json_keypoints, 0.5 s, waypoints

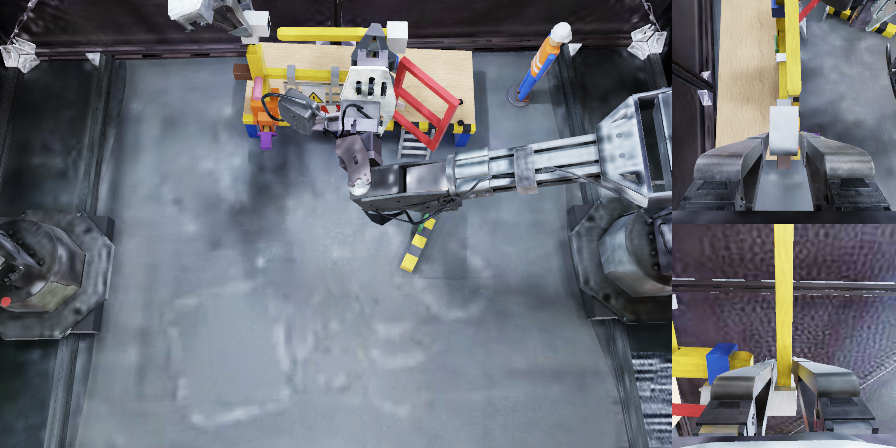R 252 -43 259, 100 -6 0, 0 2 100, 11. L 273 122 266, -4 -49 -87, -100 8 0, 21. Camera -177 20 787, 31 -1 -95, -3 -100 0
{"right": {"points": [131.9, -35.4, 259.1, 251.7, -43.0, 243.6, 251.7, -42.3, 274.5]}, "left": {"points": [277.5, 180.7, 370.8, 252.4, 123.3, 266.4, 293.6, 120.0, 266.4]}}

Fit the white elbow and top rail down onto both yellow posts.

{"right": {"points": [135.9, -33.4, 262.1, 255.8, -40.7, 254.0, 255.5, -40.7, 274.0]}, "left": {"points": [277.3, 180.7, 370.8, 263.0, 122.4, 266.4, 282.9, 120.9, 266.5]}}
